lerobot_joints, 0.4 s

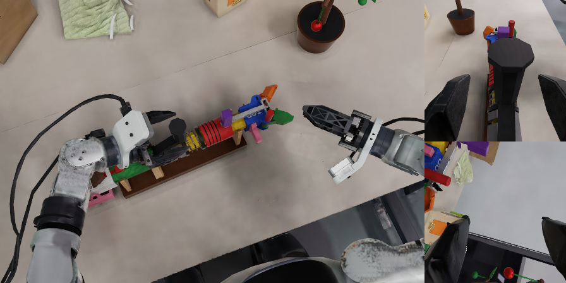R joints -53 -111 84 -22 -29 -16 -44, 274 -178 213, 71 70 -9, -16 29 94, 64. L joints -72 60 -83 22 -76 -9 -59, 325 39 170, 7 -94 -33, -100 -7 0, 60. Camera 66 65 940, 28 -10 -96, -33 -94 0
{"right_j1.pos": -52.9, "right_j2.pos": -110.9, "right_j3.pos": 83.9, "right_j4.pos": -21.7, "right_j5.pos": -29.2, "right_j6.pos": -15.8, "right_j7.pos": -43.8, "right_grip.pos": 81, "left_j1.pos": -71.7, "left_j2.pos": 60.1, "left_j3.pos": -82.7, "left_j4.pos": 22.4, "left_j5.pos": -76.3, "left_j6.pos": -8.7, "left_j7.pos": -58.9, "left_grip.pos": 76}

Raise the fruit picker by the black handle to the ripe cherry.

{"right_j1.pos": -52.9, "right_j2.pos": -110.9, "right_j3.pos": 83.9, "right_j4.pos": -21.7, "right_j5.pos": -29.2, "right_j6.pos": -15.8, "right_j7.pos": -43.8, "right_grip.pos": 81, "left_j1.pos": -71.7, "left_j2.pos": 60.0, "left_j3.pos": -83.1, "left_j4.pos": 21.8, "left_j5.pos": -75.8, "left_j6.pos": -8.5, "left_j7.pos": -58.1, "left_grip.pos": 75}
